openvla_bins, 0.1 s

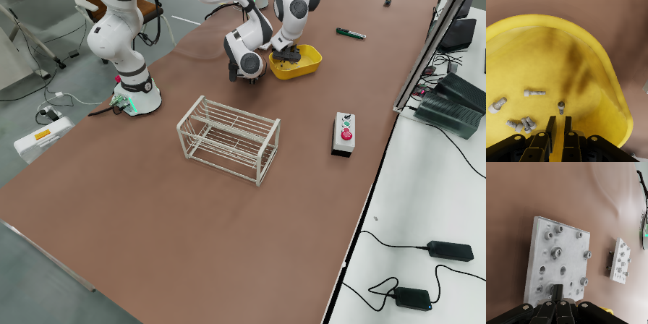R 48 -428 1314, 6 -24 97, 4 -97 -24, 0. L 197 -506 1380, -2 18 98, -99 -14 0, 14. Camera 869, -1 -59 -81

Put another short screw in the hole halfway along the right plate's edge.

128 128 128 128 128 128 1 128 130 130 128 128 128 40
